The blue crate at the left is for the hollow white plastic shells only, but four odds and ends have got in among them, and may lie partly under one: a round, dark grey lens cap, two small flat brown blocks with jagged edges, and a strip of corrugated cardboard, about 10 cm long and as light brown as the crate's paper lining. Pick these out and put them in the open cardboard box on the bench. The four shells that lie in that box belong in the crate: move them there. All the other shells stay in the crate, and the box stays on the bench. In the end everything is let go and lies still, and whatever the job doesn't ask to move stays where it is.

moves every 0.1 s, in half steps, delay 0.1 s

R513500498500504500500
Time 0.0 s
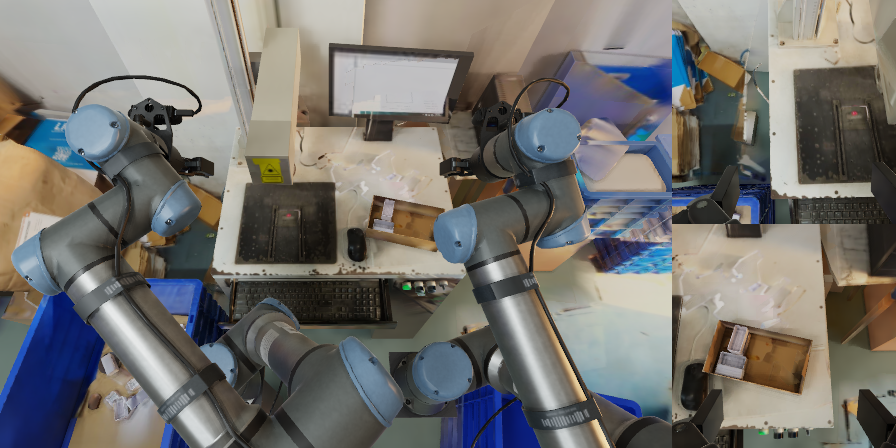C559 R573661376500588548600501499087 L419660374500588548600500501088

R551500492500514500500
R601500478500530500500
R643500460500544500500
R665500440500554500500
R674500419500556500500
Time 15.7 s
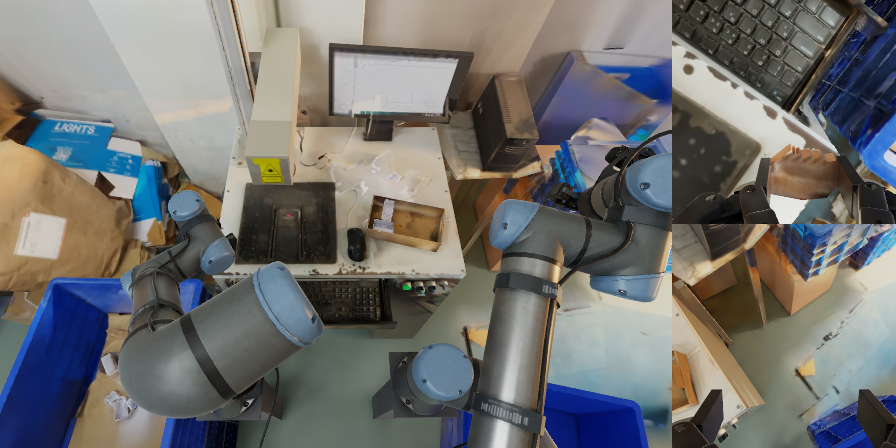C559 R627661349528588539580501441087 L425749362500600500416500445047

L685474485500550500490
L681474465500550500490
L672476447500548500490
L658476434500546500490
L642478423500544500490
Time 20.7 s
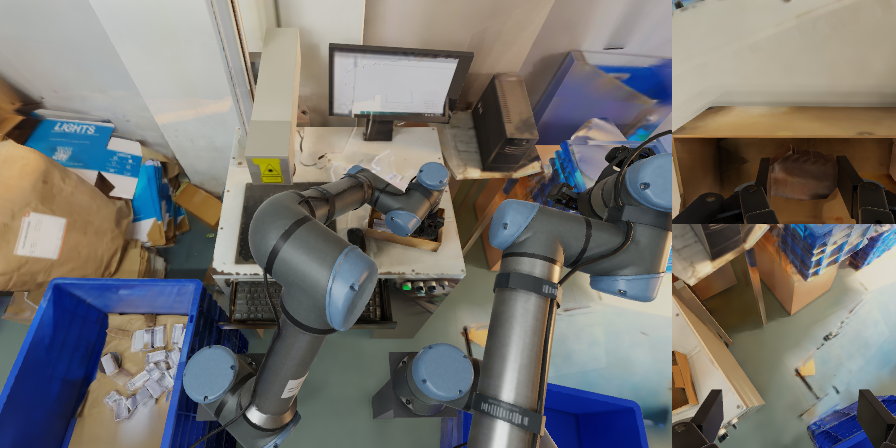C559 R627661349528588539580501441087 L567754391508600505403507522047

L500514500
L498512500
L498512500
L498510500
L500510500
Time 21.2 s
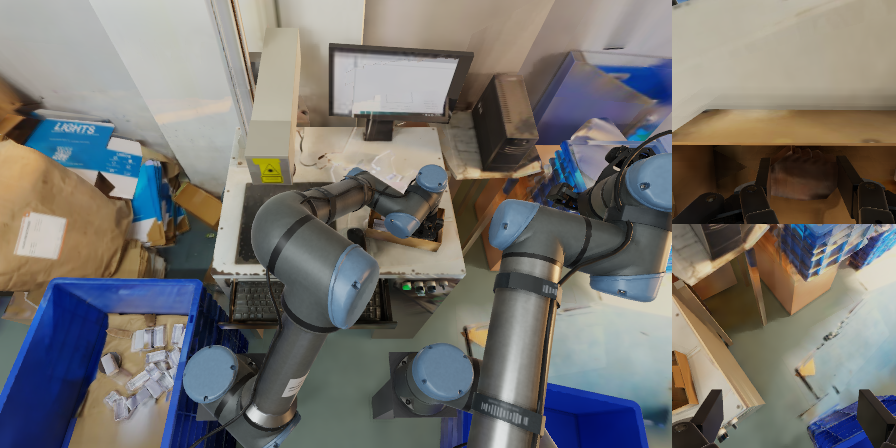C559 R627661349528588539580501441087 L567756391508600505403507522047

L500510500
L500508500
L498508500
L498508500
L498508500
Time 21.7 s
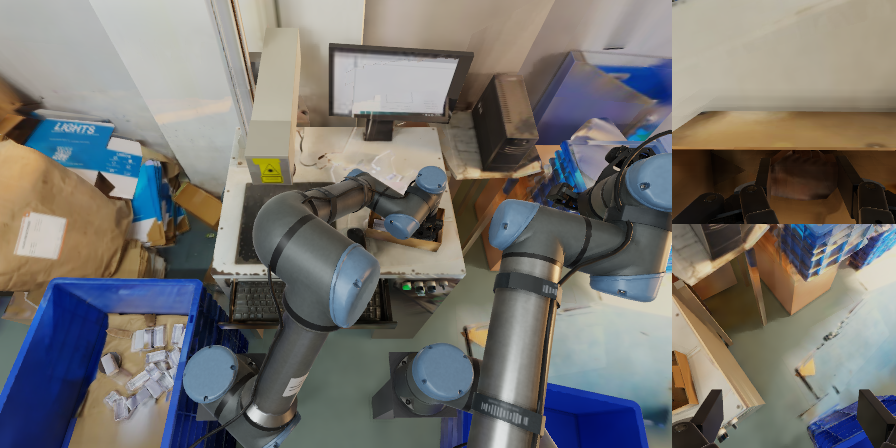C559 R627661349528588539580501441087 L567758391508600505403507522047

L500508500
L500508500
L500510500
L498508500
L498508500
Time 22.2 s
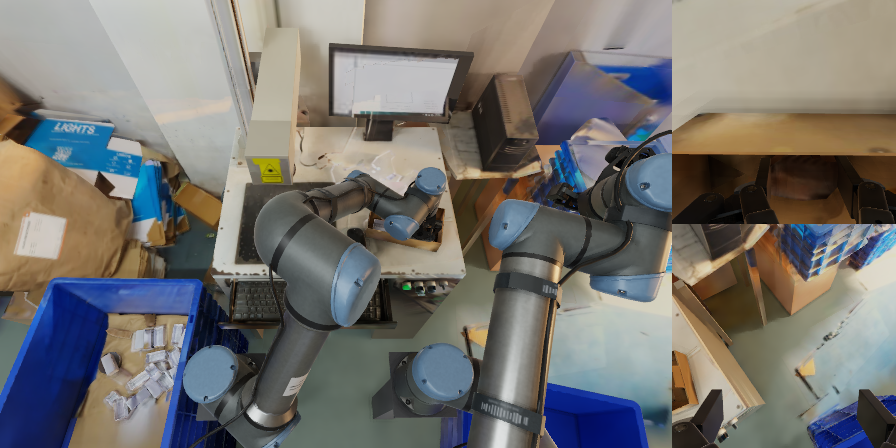C559 R627661349528588539580501441087 L567759391508600505403507522047

L498506500
L500506500
L500504500
hold
hold
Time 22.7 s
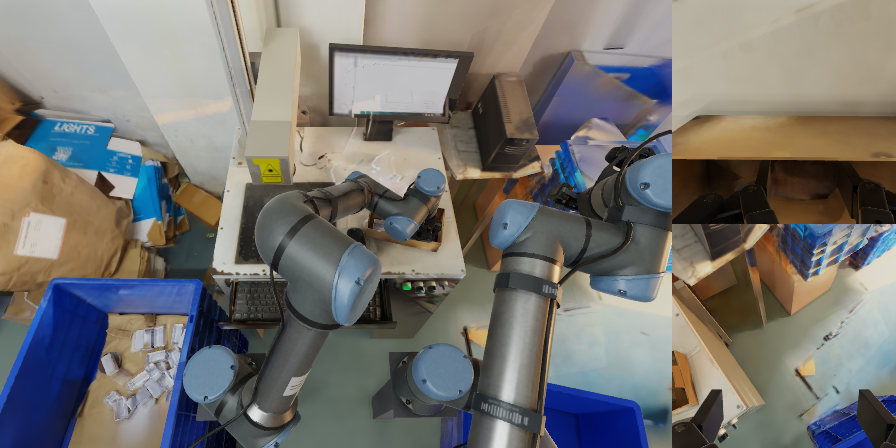C559 R627661349528588539580501441087 L567760391508600505403507522047

L500502500500500500514
L500500500500500500506
L500488500500500500506
L498476500
L500464500
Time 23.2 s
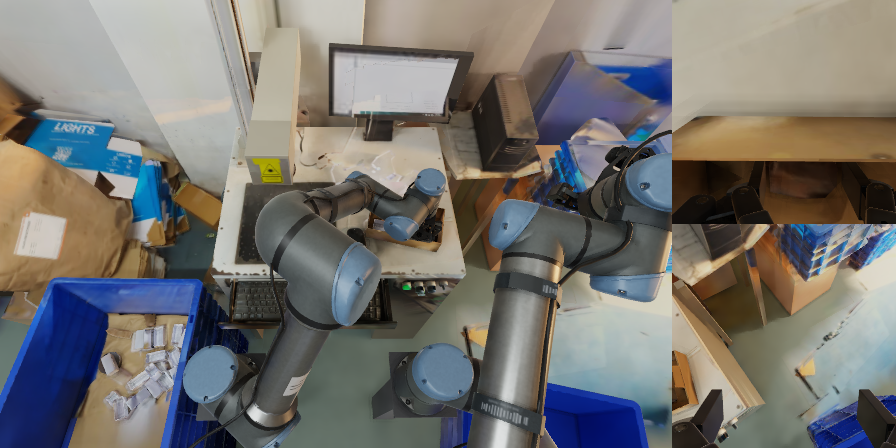C559 R627661349528588539580501441087 L567759391508600505403507522052

L500462500
L502464502
L500466502
L502478502
L500488500
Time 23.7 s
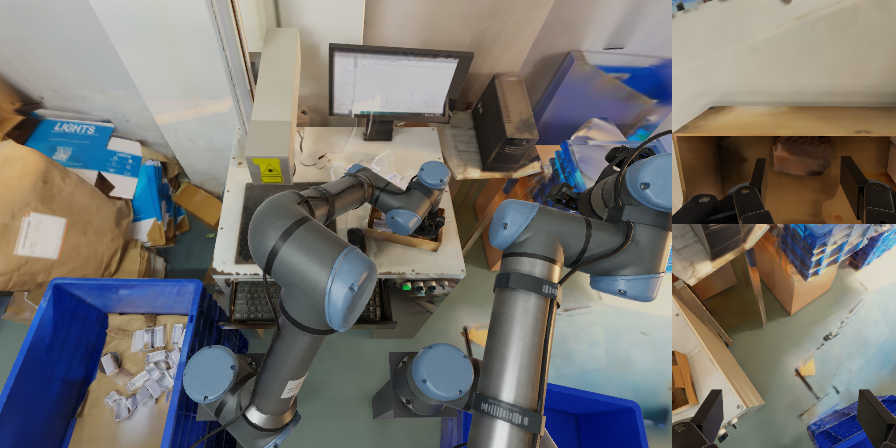C559 R627661349528588539580501441087 L567752391508600505403507522052

L500496500
hold
L476488528499500504500
L417468587496502509500
L362450635491504514500
L365454619491504514500
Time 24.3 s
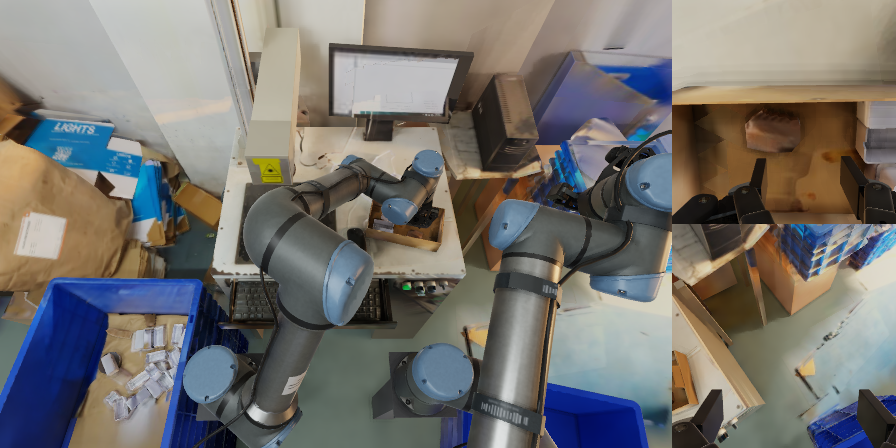C559 R627661349528588539580501441087 L554747403503600502403503523052

L426472560494502507500
L479494514
hold
hold
hold
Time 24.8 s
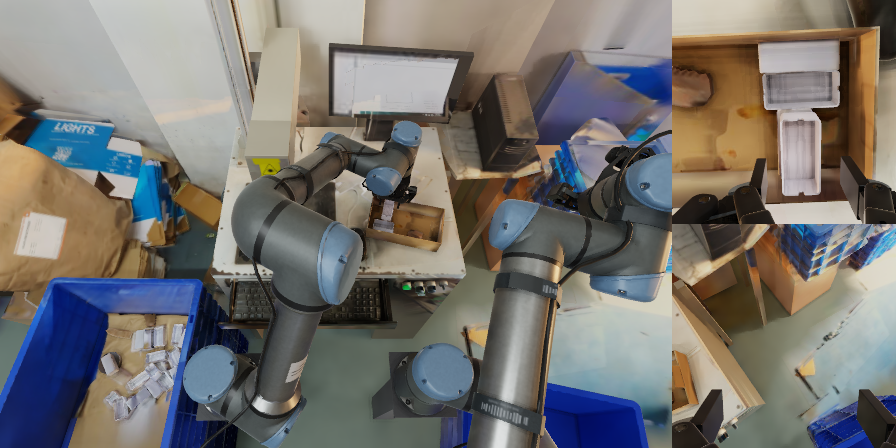C559 R627661349528588539580501441087 L545744411500600499403500524052

L500506500500500500493
L500512500500500500493
L500516500500500500493
L500518500
L500518500
L500516500
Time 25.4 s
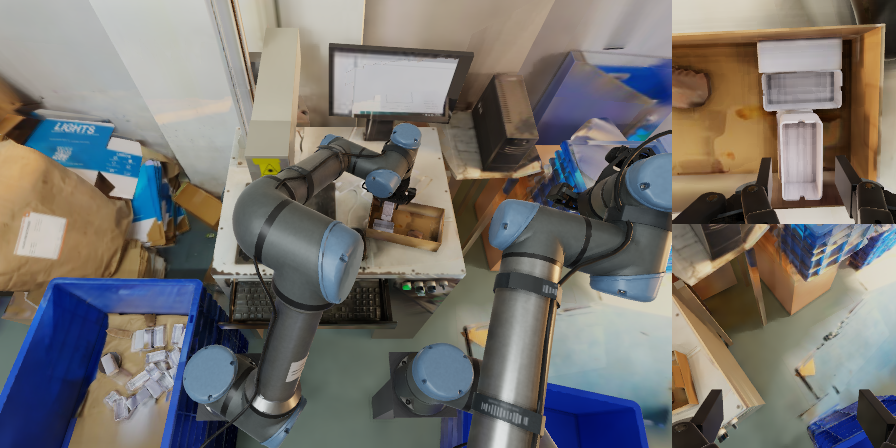C559 R627661349528588539580501441087 L545746411500600500403500524045

L500516500
L500514500
L500514500
L498512498
L500510498
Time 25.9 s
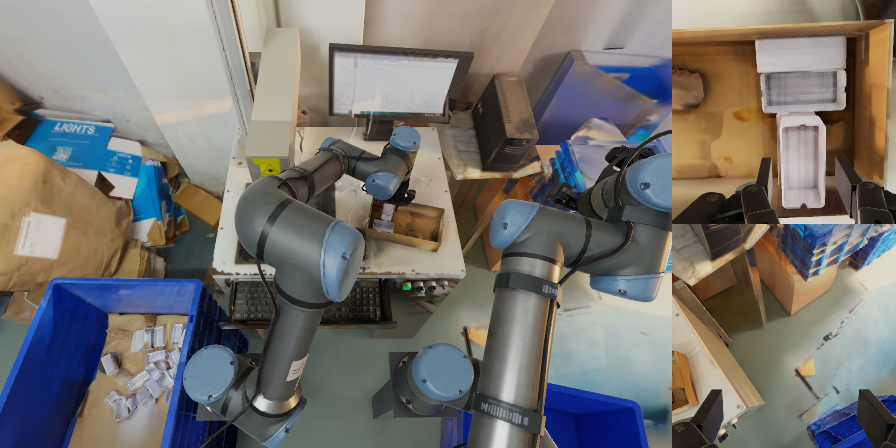C559 R627661349528588539580501441087 L545749411500600500403500524045

L500510498
L500508500
L500508500
L500508500
L500510500
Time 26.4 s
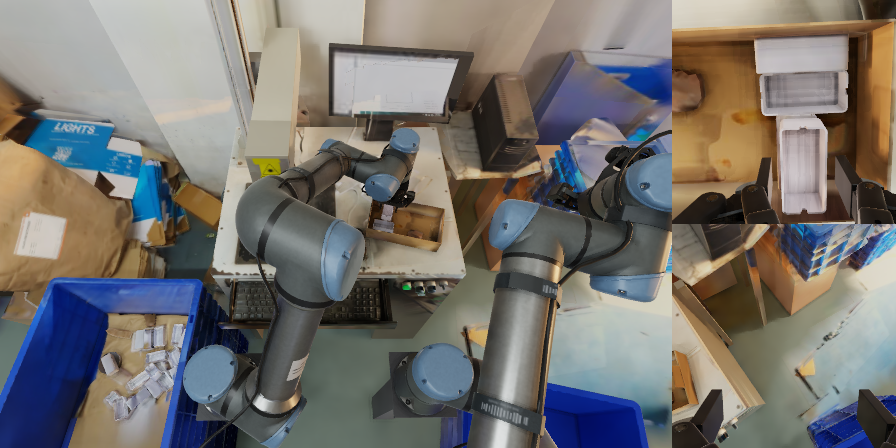C559 R627661349528588539580501441087 L545750411500600500403500524045

L500510500
L500508500
L500508500
L500508500
L500510498
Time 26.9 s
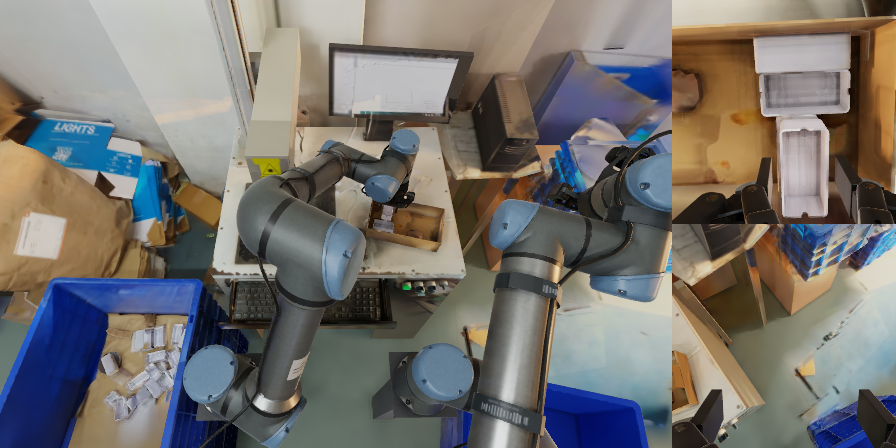C559 R627661349528588539580501441087 L545751411500600500403500524045

L498510498
L498508498
L500504500
hold
hold
L500502500500500500470
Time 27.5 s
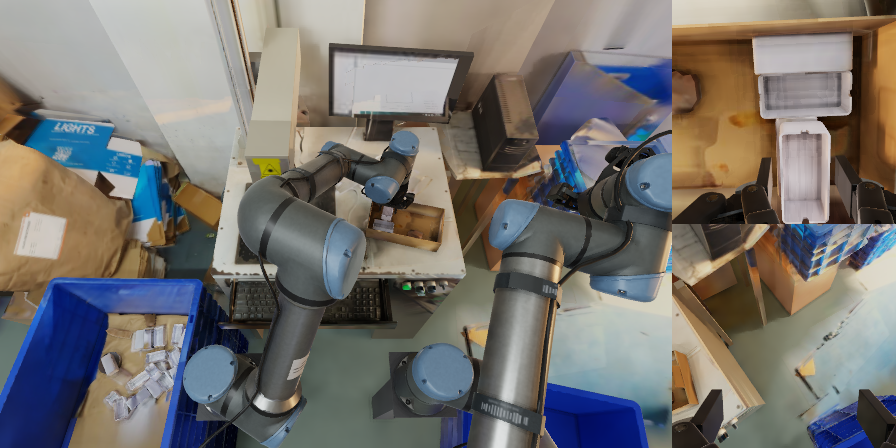C559 R627661349528588539580501441087 L545752411500600500403500524045

L500502500500500500470
L500500500500500500472
L500500500500500500485
L500500500500500500485
L500500500500500500485
L500488498
L499476496
L499464496
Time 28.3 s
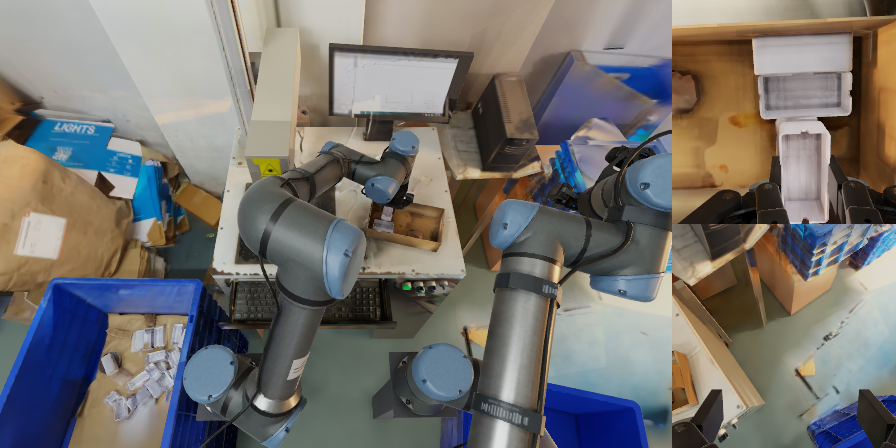C559 R627661349528588539580501441087 L545751410500600499403500524031

L500460498
L500462498
L501462496
L500468498
L502478498
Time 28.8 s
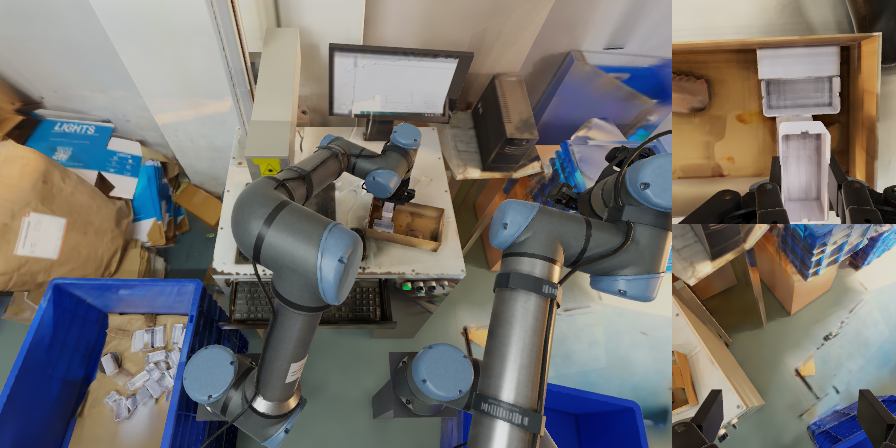C559 R627661349528588539580501441087 L545745410500600499403500524031

L502490500
L502494500
L502494502
L502494502
hold
hold
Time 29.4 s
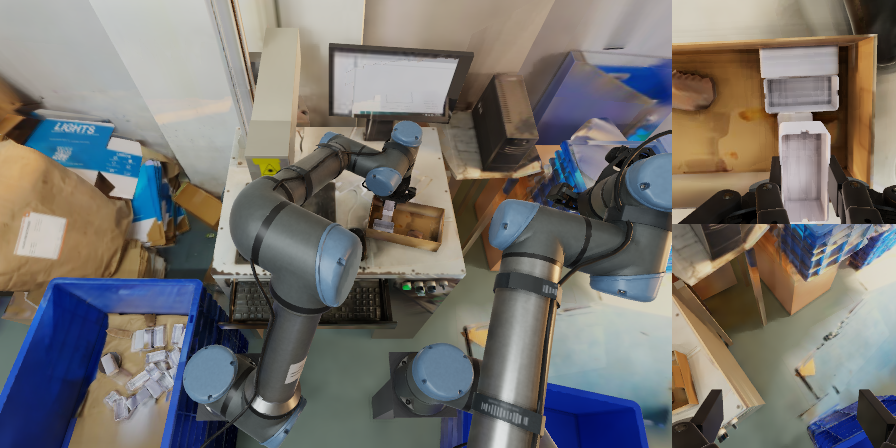C559 R627661349528588539580501441087 L545743410500600500403500524031

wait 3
L497494487500502500490
L490478457500510500490
L480458410500522500490
L468442367500536500490
L453438329500544500490
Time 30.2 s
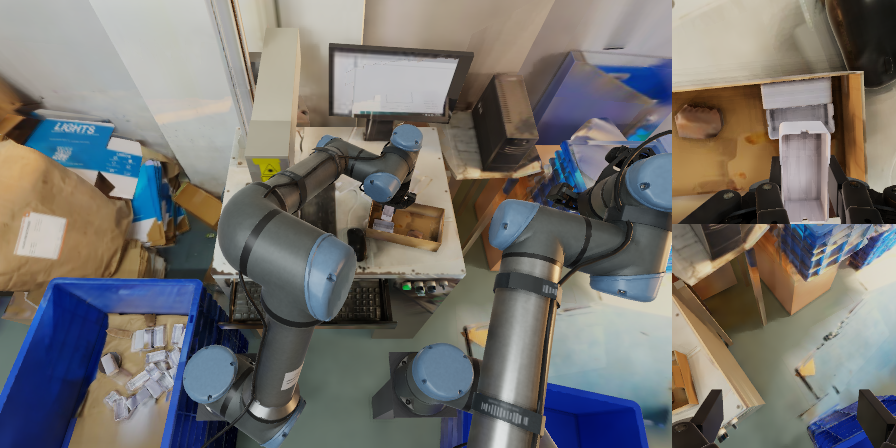C559 R627661349528588539580501441087 L542736396500600500407500536031

L438442306500550500490
L425456289500552500490
L415474287500554500490
L409494294500552500490
L411512314500548500490
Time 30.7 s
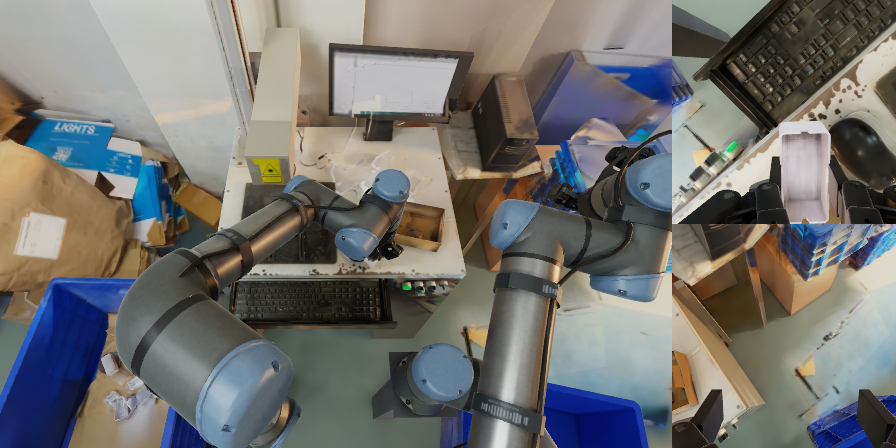C559 R627661349528588539580501441087 L525727349500600500429500570031

L422522343500542500490
L438526383502532500490
L460518428502520500490
L482510470500508500490
L495504493
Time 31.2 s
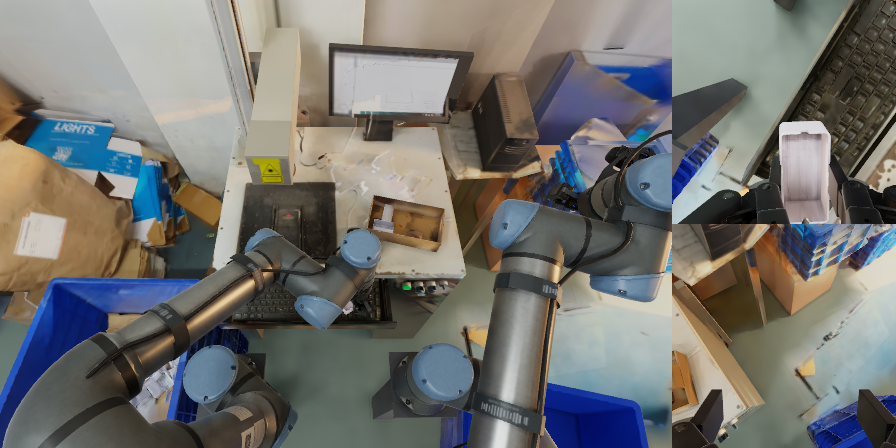C559 R627661349528588539580501441087 L512731324500600501447500585031

hold
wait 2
L497502504
L489504516
L475508532500498500490
L461510549500494500490
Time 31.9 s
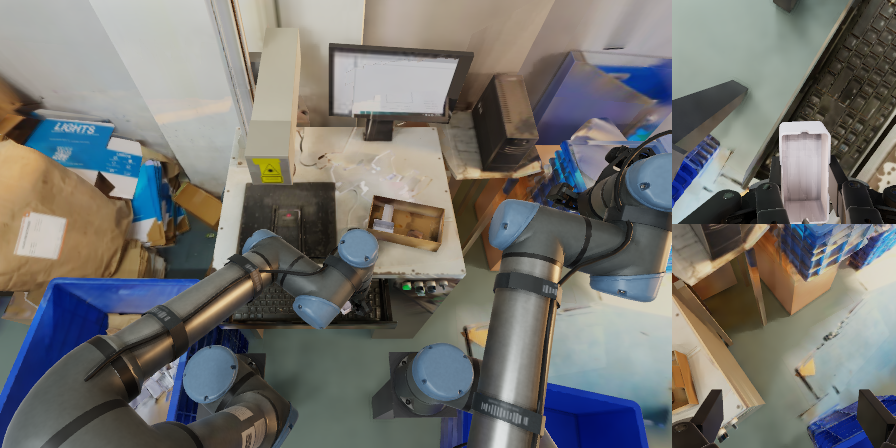C559 R627661349528588539580501441087 L510732327500600500446500584031

L446514563500492500490
L432514574500492500490
L415518578500492500490
L400520582500490500490
L384522580500488500490
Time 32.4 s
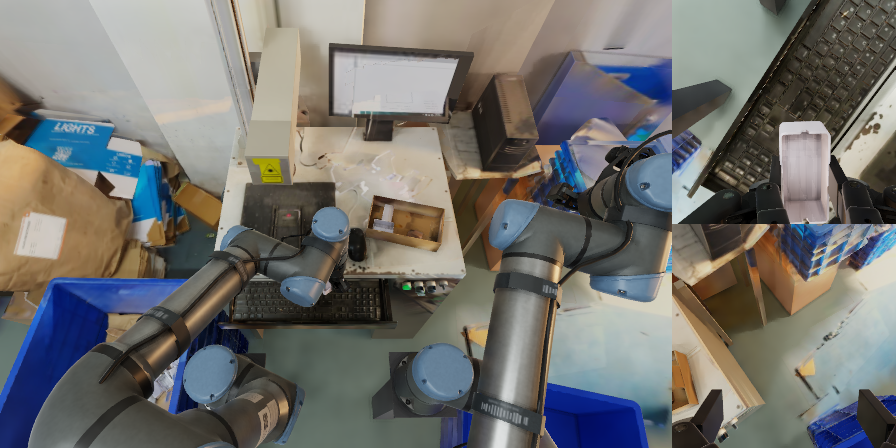C559 R627661349528588539580501441087 L494735343500600500441500581031

L370524578500486500490
L357524569500486500490
L347526559500486500490
L340526545500486500490
L334526531500484500490
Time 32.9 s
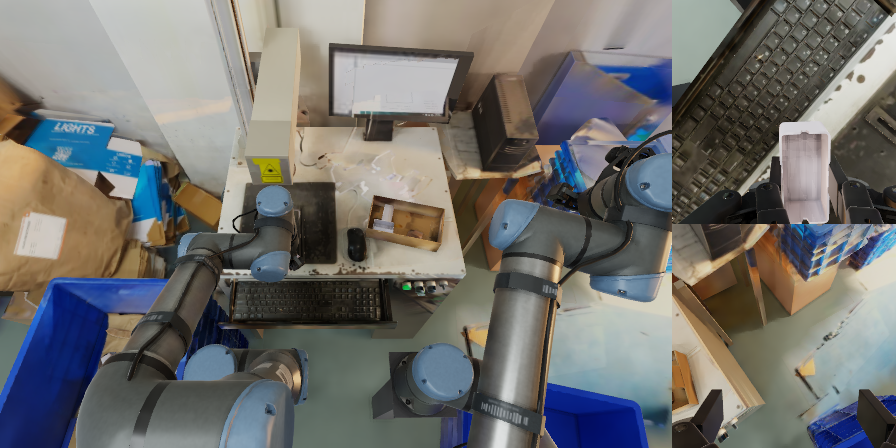C559 R627661349528588539580501441087 L461741359500600500432500573031

L334526515500484502490
L335524499500484502490
L338526481500486500490
L345524468500486500490
L356524456500486500490
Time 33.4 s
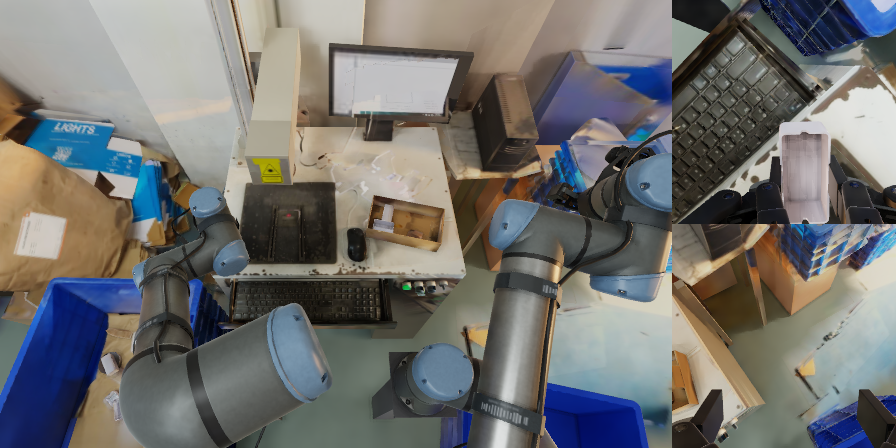C559 R627661349528588539580501441087 L427746359500600500424500565031

L370522449500486500490
L381522441500486500490
L396518438500488500490
L413516437500490500490
L427514440500492500490
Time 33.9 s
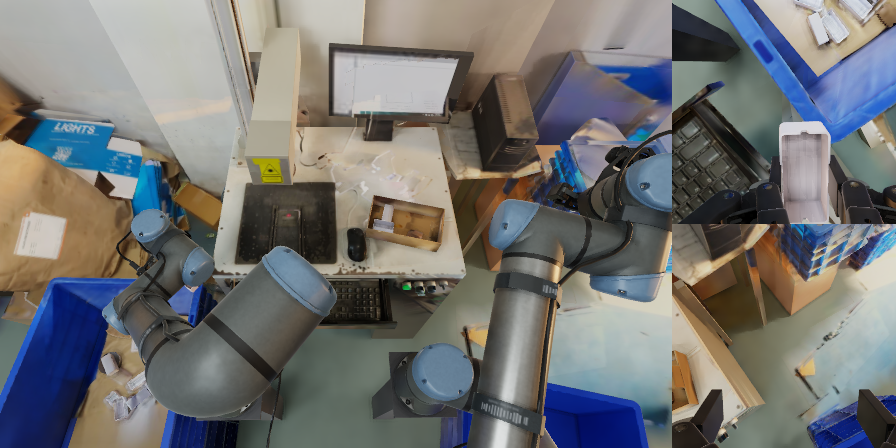C559 R627661349528588539580501441087 L397751345500600500417500556031

L441514447500492500490
L454510456500492500490
L468508467
L482504480
L494502491
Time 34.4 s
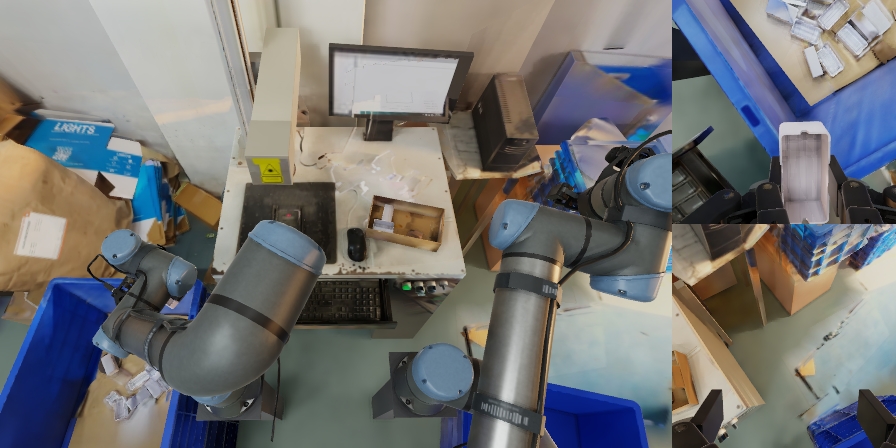C559 R627661349528588539580501441087 L387753336500600500415500552031

L498502498
hold
hold
hold
hold
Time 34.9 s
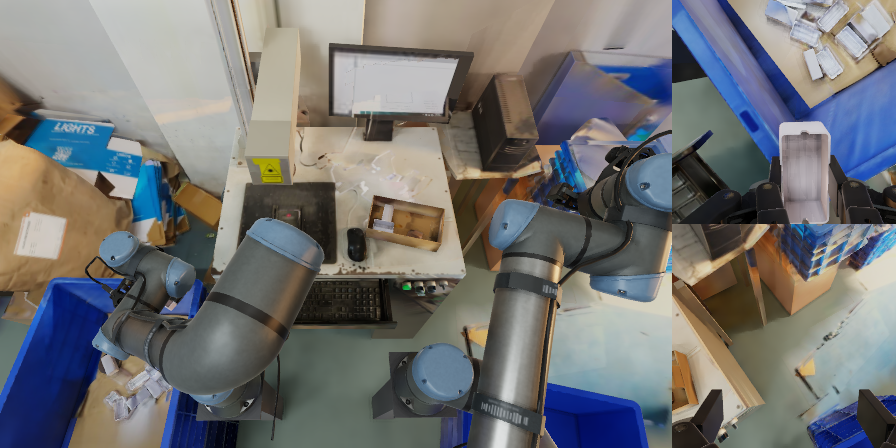C559 R627661349528588539580501441087 L386754335500600500415500552031

L492500498500498500490
L470504498500494500490
L436508495500488500490
L400516488500482500490
L372526478500476500490
L348542463500472500490
L332560445500468500490
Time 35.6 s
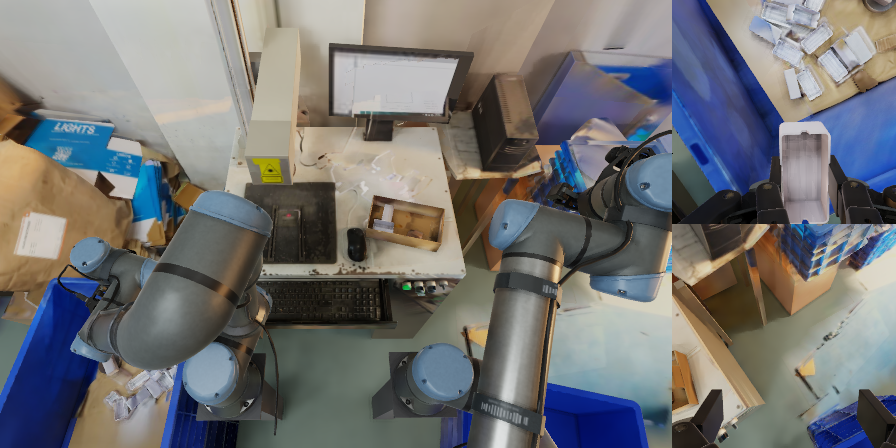C559 R627661349528588539580501441087 L363758332500600500408500539031

L322580423500464500490
L322600400500462500490
L329620377500462500490
L347636361500462500490
L370650347500462500490
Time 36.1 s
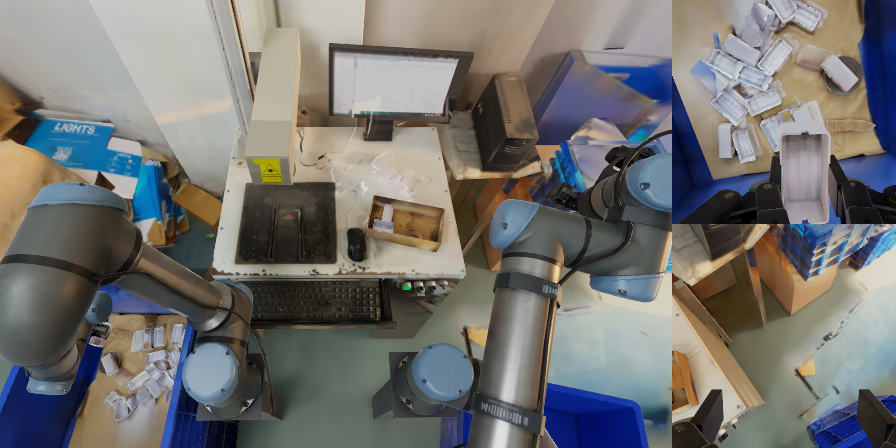C559 R627661349528588539580501441087 L323782308500600500401500511031

L397658342500464500490
L423658346500466500490
L450652357500470500490
L473638374500472500490
L489618396500478498490
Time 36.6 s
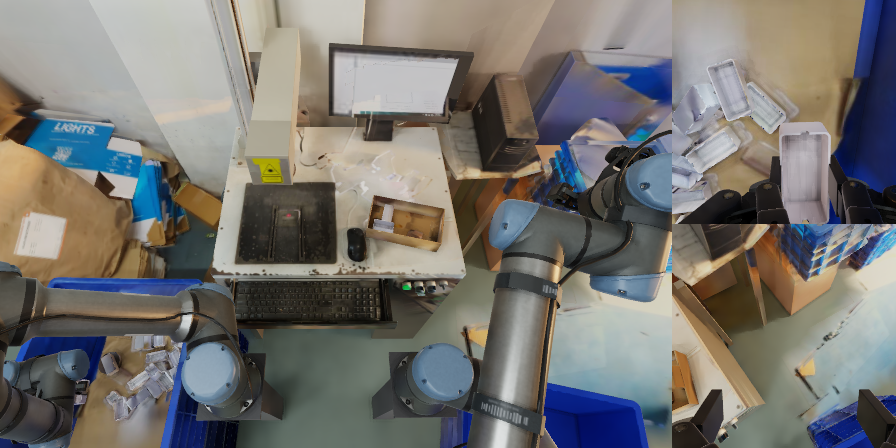C559 R627661349528588539580501441087 L307814277500600500401499486031

L497588424500482498490
L499556455500490500490
L502524480
L501506494
hold
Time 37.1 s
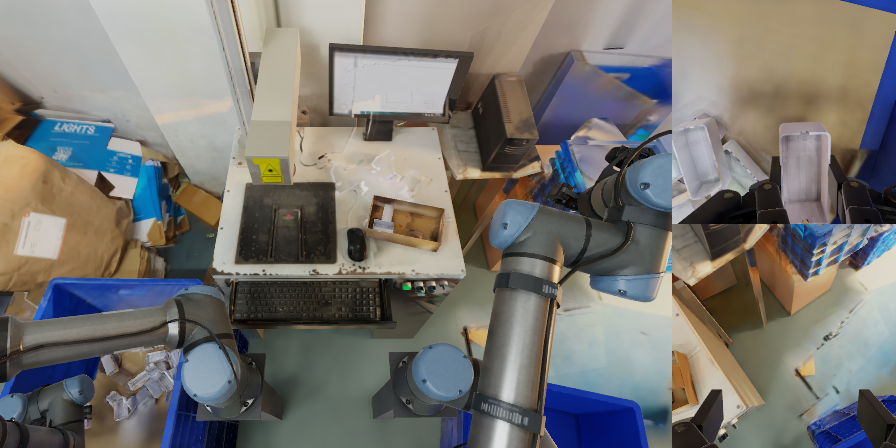C559 R627661349528588539580501441087 L306829264500600500403500476031

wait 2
L498512500
L498524500
L500532500
L502528500
L502526500
L500524500
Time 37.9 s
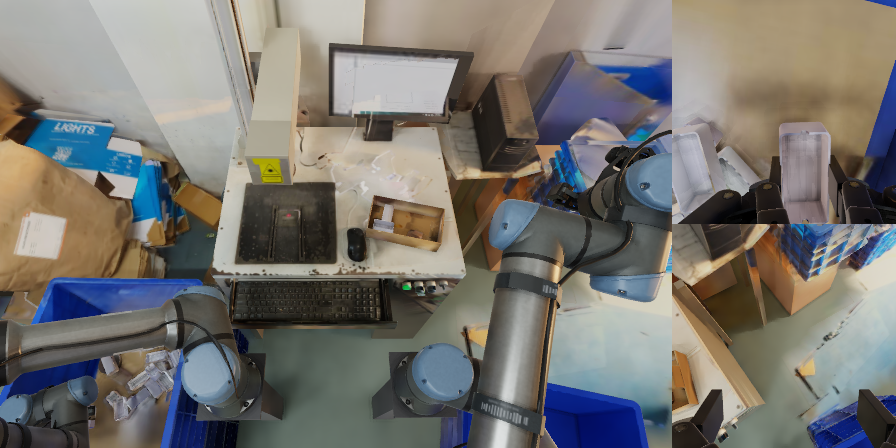C559 R627661349528588539580501441087 L306834263500600500403500476031

L500520500
L500516500
L500516500
L500516500
L500516500
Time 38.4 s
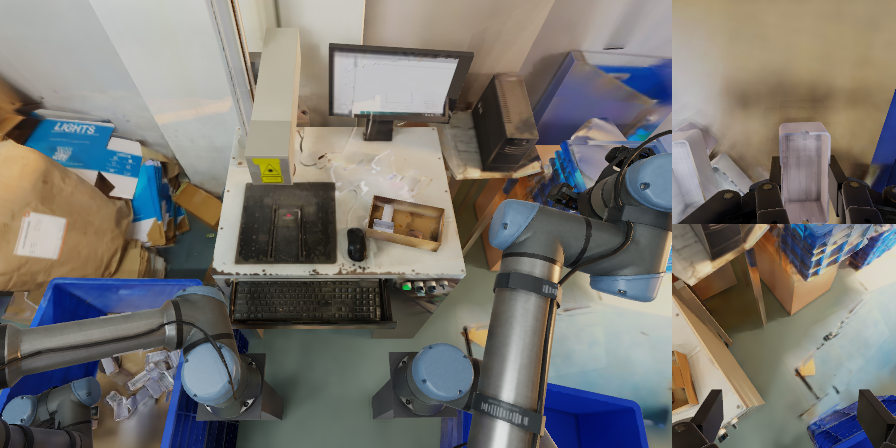C559 R627661349528588539580501441087 L306838263500600500403500476031

L502514500
L502514500
L502512500
L500510500
L500510500
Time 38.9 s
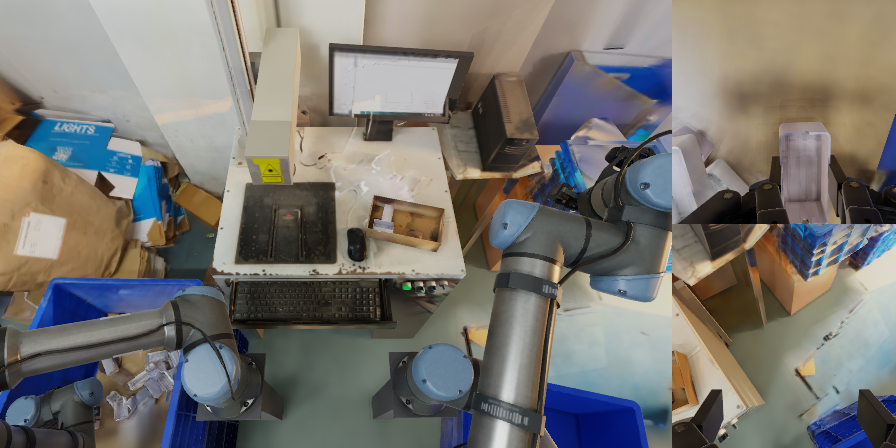C559 R627661349528588539580501441087 L306841263500600500403500476031

L500510500
L500508500
L500506500
L500506500
L502508502
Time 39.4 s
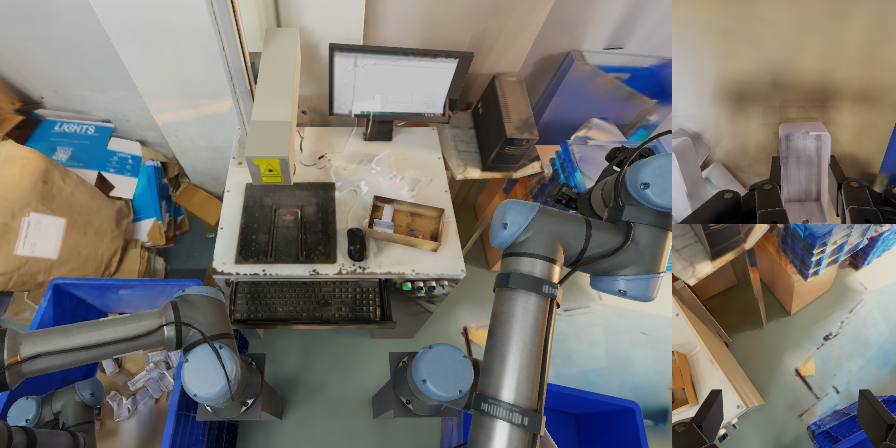C559 R627661349528588539580501441087 L306842263500600500403500476031

L502508500
L502508500
L500508500
L500508500
L500508500
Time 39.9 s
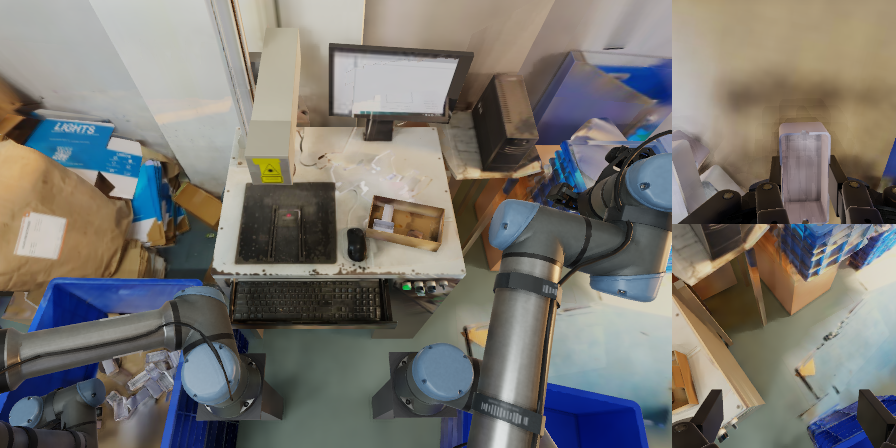C559 R627661349528588539580501441087 L306843263500600500403500476031

L500506502
L500506500
L502504500
L502504500
hold
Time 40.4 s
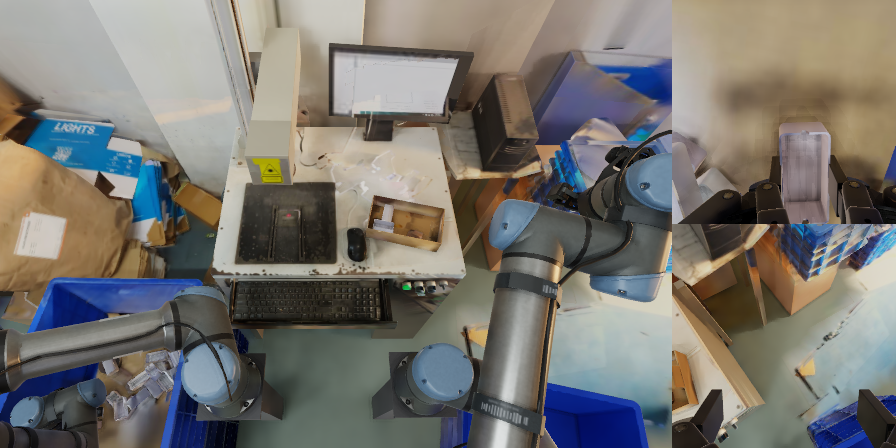C559 R627661349528588539580501441087 L306844263500600500403500476031

hold
L500502500500500500514
L500500500500500500512
L500488500500500500512
L502476502
L500466500
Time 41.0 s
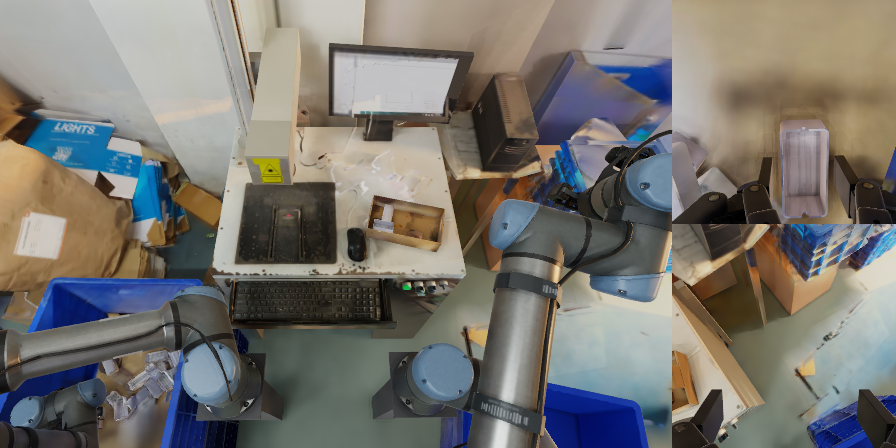C559 R627661349528588539580501441087 L306843264500600500403500476043

L498464500
L498464500
L500468500
L500468500
L498468500
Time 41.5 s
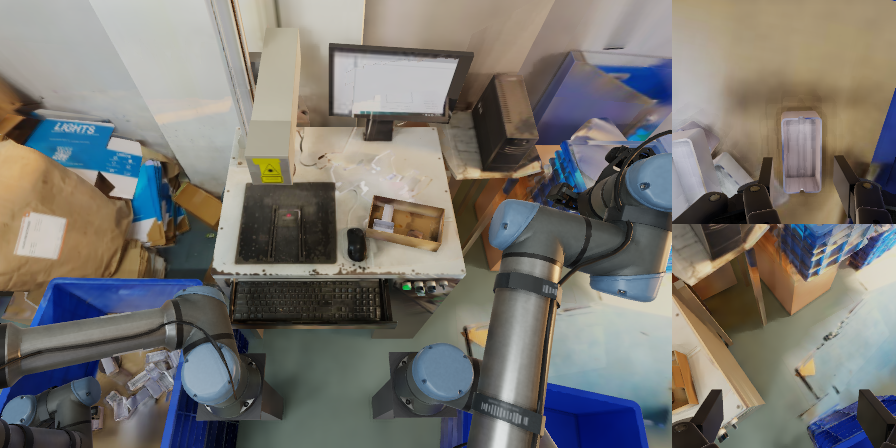C559 R627661349528588539580501441087 L307836264500600500403500476043

L498464500
L498466500
L500464500
L500468500
L500478500
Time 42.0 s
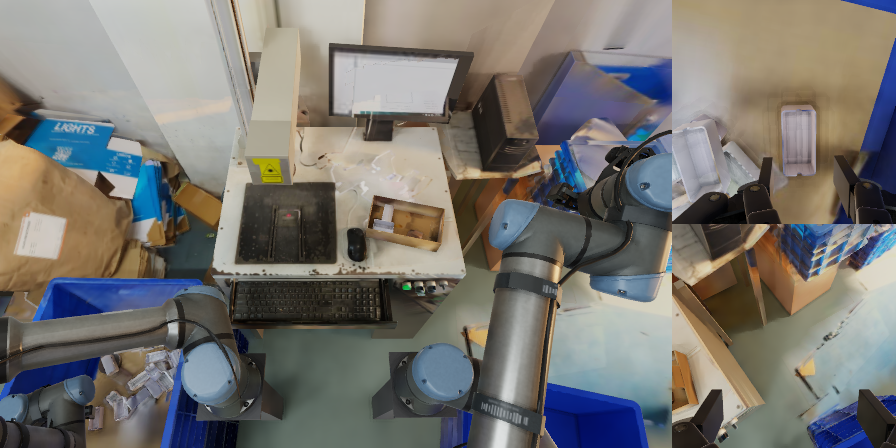C559 R627661349528588539580501441087 L306828263500600500403500476043

L498492500
hold
hold
L499500524
L501508586505500503500
L510514669511500506500
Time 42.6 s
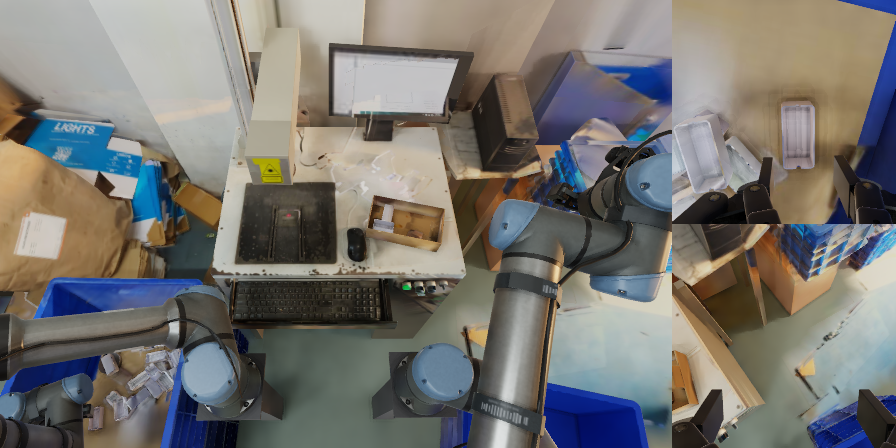C559 R627661349528588539580501441087 L306827268499600500403499476043

L533522739516500509500
L562520774519500508500
L593518774522500504500
L611512745520500500500
L607508693517500497500
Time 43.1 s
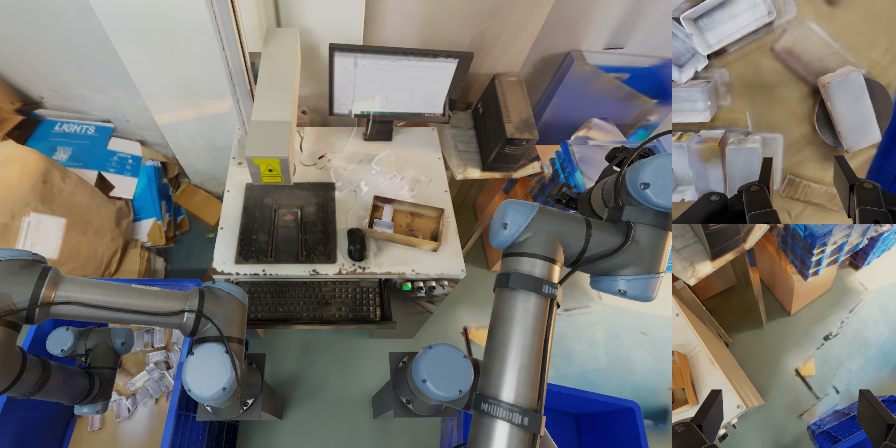C559 R627661349528588539580501441087 L321831326494599515403498476043

L577504622511500498500
L536502552
L510500512
hold
hold
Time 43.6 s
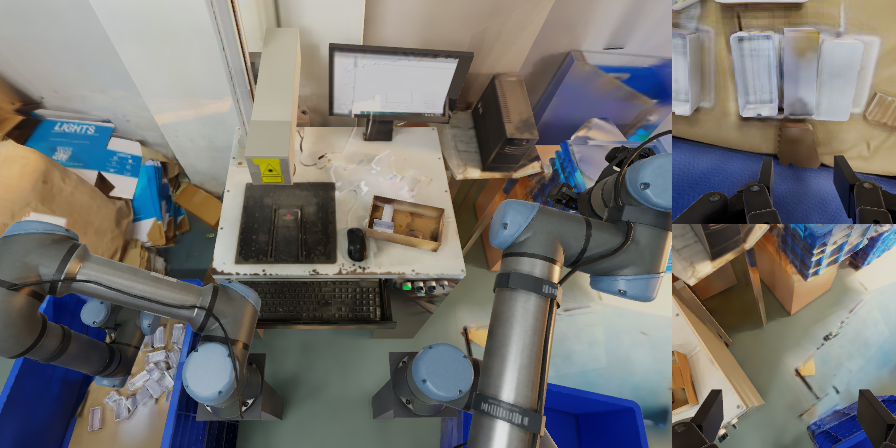C559 R627661349528588539580501441087 L330832341495598520403500476043

hold
L499512504500500500513
L498522508500500500513
L496524509500500500512
L498522508
L499522506
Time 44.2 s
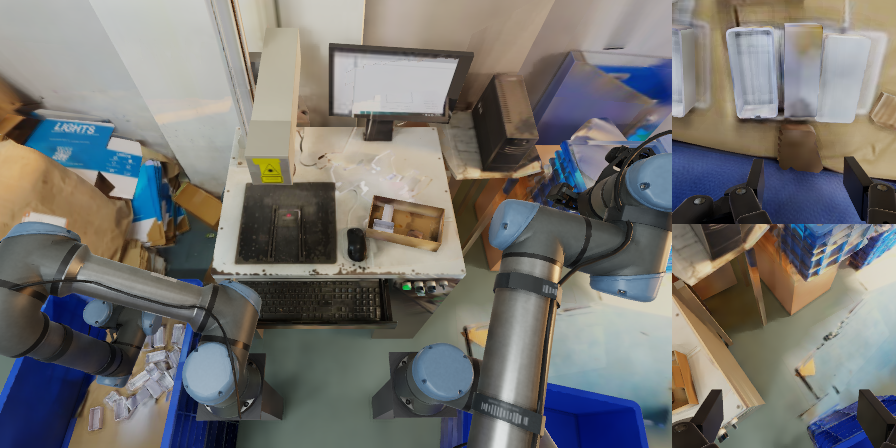C559 R627661349528588539580501441087 L330835342495598520403500476056

L499524506
L499522504
L499520504
L499518504
L499514504
